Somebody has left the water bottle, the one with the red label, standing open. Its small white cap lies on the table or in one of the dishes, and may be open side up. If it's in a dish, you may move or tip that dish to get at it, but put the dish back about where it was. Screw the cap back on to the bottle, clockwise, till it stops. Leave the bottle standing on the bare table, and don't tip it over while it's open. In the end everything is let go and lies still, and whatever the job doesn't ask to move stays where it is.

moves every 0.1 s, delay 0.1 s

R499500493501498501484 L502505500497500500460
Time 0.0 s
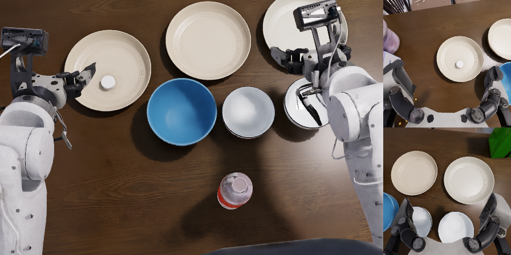C575 R553711353477559577596501528121e591700232 L438705339505559581600499495120e431695215

R497500486503496502484 L505511501494501501460
R495501470506491505490 L511523502487502502460
R493502456508487507500 L515532502482503503460
R493506443510485509500 L520541504477504504471
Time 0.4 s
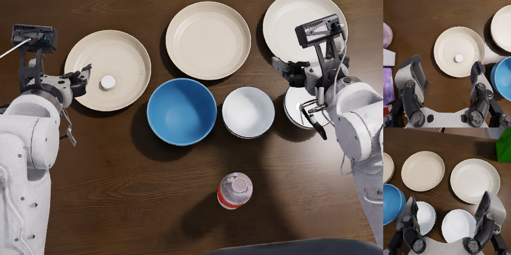C575 R551710343463550579592505540106e595700220 L441715339506572569600500492062e432693222

R491506435512483510500 L522548505472504504486
R492508431511482510500 L521543505474504504500
R492508431511482510500 L517535505479503503500
R492508432511482509500 L511524504486502502500
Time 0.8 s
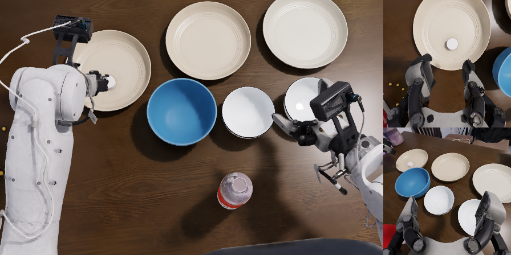C575 R546709316436525572576508565106e604695195 L449733340505592538599500487048e436686237

R492508432511482509500 L508515503491501502500e503484521
R493509433510482510500 L504507501495501501500e497490512
R493509434510482510500
R493508441509484508500e525476491 L498499501
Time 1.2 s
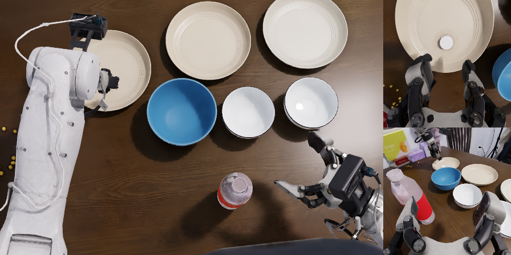C575 R543710289415501553553504584106e610686182 L451737341505595530599500486048e438682244

R493507449508486507500e533476501
R494507462505489504500
R496506476502493503500
R498502489501497502500e513492507
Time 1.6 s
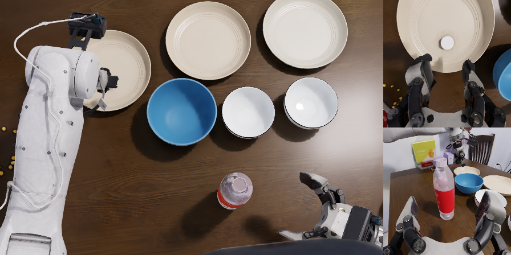C575 R541711273409489540540500592106e617679181 L451737341505595530599500486048e437682244

R500503496e511493506 Le494498501
R500502498 Le494498501
hold
hold
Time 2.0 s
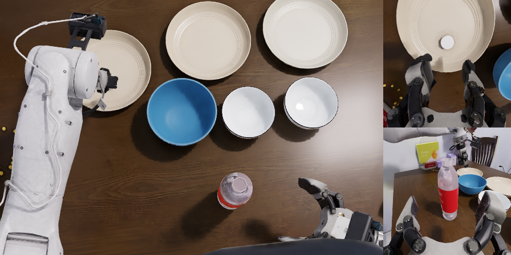C575 R541711272409489539539500592106e619678182 L451737341504595530599500486048e436681244

hold
hold
hold
hold
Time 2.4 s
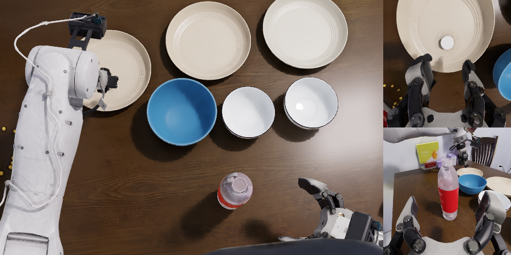C575 R541711272409489539539500592106e619678182 L451737341505595530599500486048e436681244

hold
hold
R495506502 L500506502
R489511505 L500511503
R478520512e495517519 L502522506
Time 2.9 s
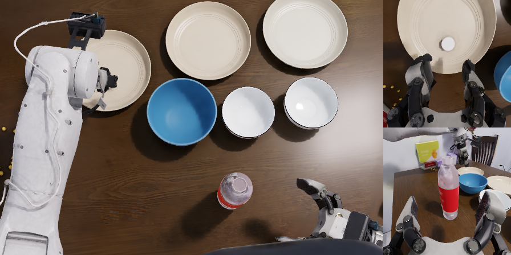C575 R539714273408490539539500592106e618681184 L451739342505595530599500486048e437680245

R470526517e490523526 L503530509
R465522517 L502532508
R463514519 L501530507
R465504518 L501523506
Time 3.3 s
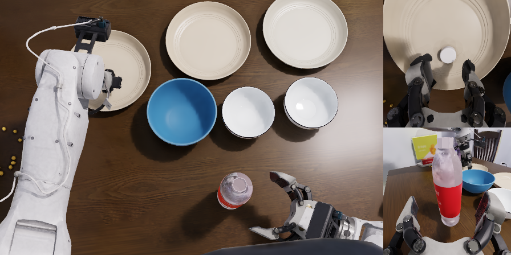C575 R526724279408490539539501592106e613688191 L451751346505595531599499486048e440678248

R469499517 L502517504
R480497511 L501510502
R489497506 L501505501
R495499503e502500506 L501502501
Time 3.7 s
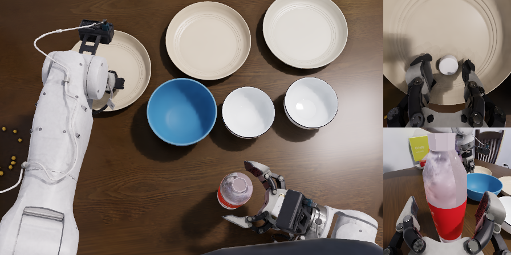C575 R517724283409490539539500592106e607694195 L451756347505595530599500486048e443675252

R498498502e504499505
hold
hold
R499498501
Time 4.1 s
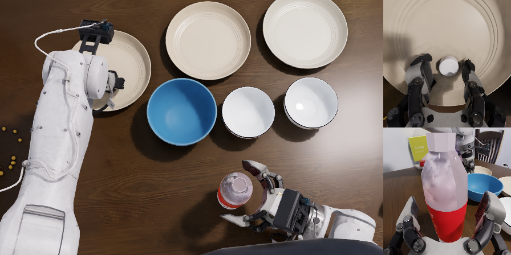C575 R517723283409489539539500592106e608693196 L452756347505595530599500486048e443675252

R499498501
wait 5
R503500500
R505500500
R511500500
R515501499
R513502499
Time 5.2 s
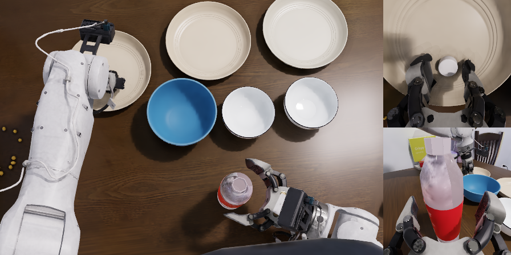C575 R520723283409489539539500592106e609693196 L452756347505595530599500486048e443675252

R509503499
R505503499
R503502499e505497502
R502502499e505498502
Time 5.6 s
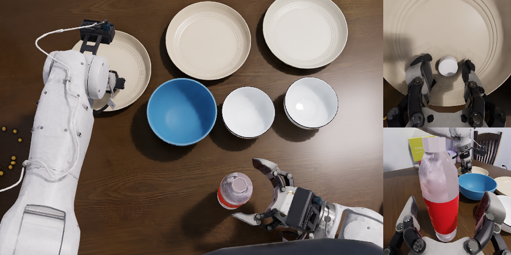C575 R522723283409489539539500592106e610692196 L452756347505595530599500486048e443675252

R501502499
hold
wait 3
R497500500
R494500501
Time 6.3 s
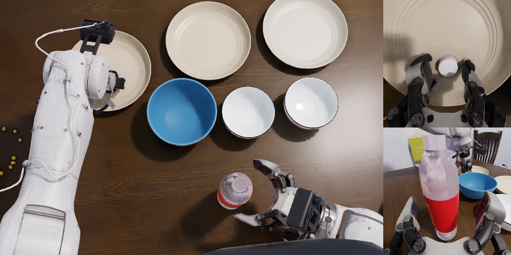C575 R522723283409489539539500592106e611692196 L452756347505595530599500486048e443675252

R487499501
R482499502
R484498501
R488498501
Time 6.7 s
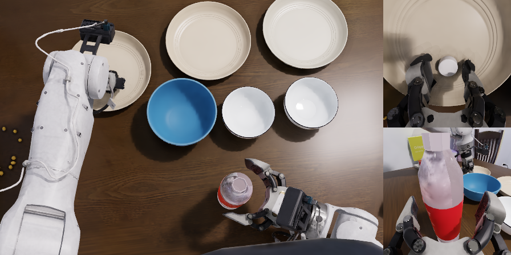C575 R517724284409489539539500592106e609693197 L452756347505595530599500486048e443675252

R494499500
R497499500
hold
hold
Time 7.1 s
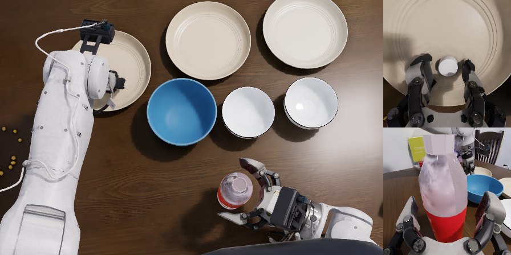C575 R516723284409489539539500592106e607694197 L452756347505595530599500486048e443675252

R499500500500500500460 L500500500501499501460
R499500500500500500460 L500500500500499501460
R499500500500500500460 L500501499500500500466
R499500500500500500460 L499500499500500500468
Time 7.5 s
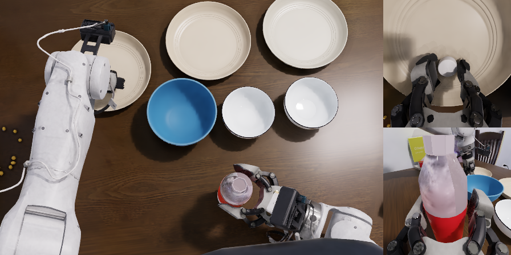C575 R515723284409489539539500592065e607694197 L452756347504595531599500486032e443675252

R500500500500500500460 L499500499500500500469
R500500500500500500460 L500500500500500500469
R500500500500500500460
hold
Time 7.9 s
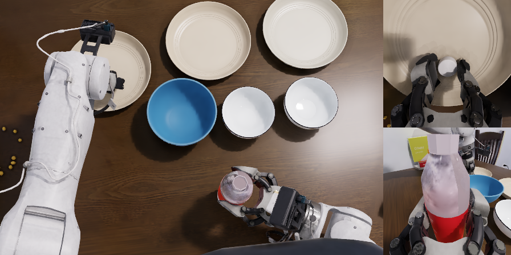C575 R515723284409489539539500592064e607694197 L452756347504595531599500486032e443676251

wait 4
L500495498
L499490497
L499479494
L498470490
L504462486501502500490
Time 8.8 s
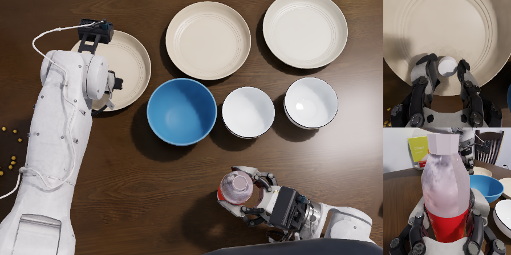C575 R515723284409489539539500592064e607694197 L452748344504595530599501486032e440679247

L509458481501503500490
L520458475501506499490
L526460470501509499490
L533463466501511500490e460491494
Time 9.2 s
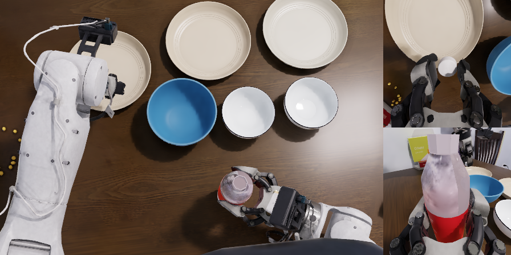C575 R515723284409489539539500592064e607694197 L459732334507595529598500478032e432681242

L537464464501511500490e442471506
L530465463502513504490
L534463464502514503490
L537463464501514502490e475459519
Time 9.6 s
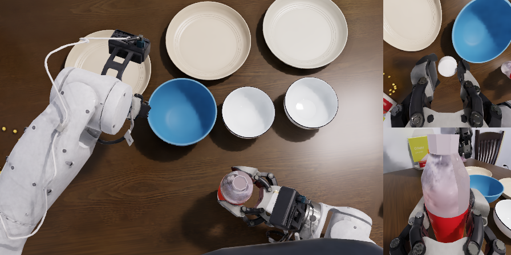C575 R515723284409489539539500592064e607694197 L476718318513595527593498463032e418672243

L535462465502513502490
L535462466502513502490
L537463464501513501490
L536464464502512501490
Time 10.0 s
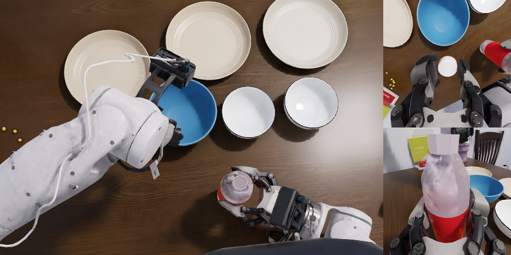C575 R515723284409489539539500592064e607694197 L491703304517595525585499447032e414657251

L538466463502513501490
L540473461502513501490
L541480461501513500490
L538490462500512500490
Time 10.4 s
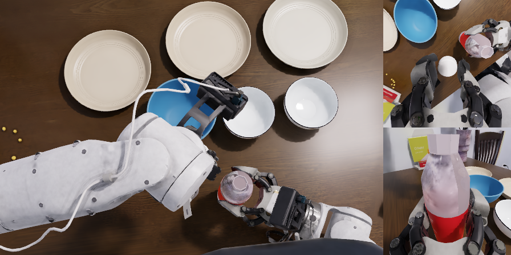C575 R515723284409489539539500592064e607694197 L508692288521595522574500433032e419646259

L534496466501509500490e524483514
L523499475501507501490e518482511
L514499486501505501490
L507499494
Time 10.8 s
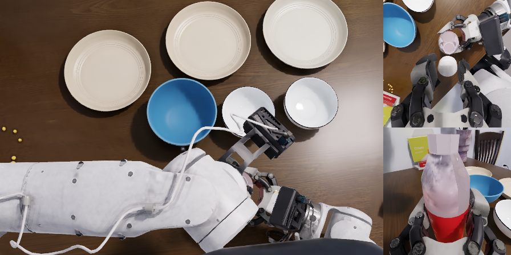C575 R515723284409489539539500592064e607694197 L519691278522595521567500426032e426640264

L502499498e501494501
Le500494501
hold
hold
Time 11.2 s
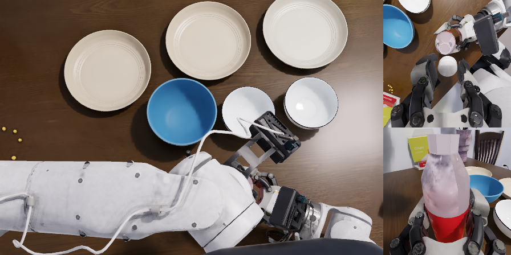C575 R515723284409489539539500592064e607694197 L519691277523595520567500426032e427639264

hold
L502505503
L503509505
L505517507e503495502
L506521510e505494502
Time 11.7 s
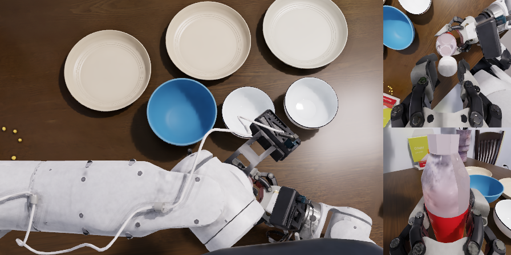C575 R515723284409489539539500592064e607694197 L521695279523595520567499426032e427640264

L502520509
L502518504
L502513500
L501509499e501494501
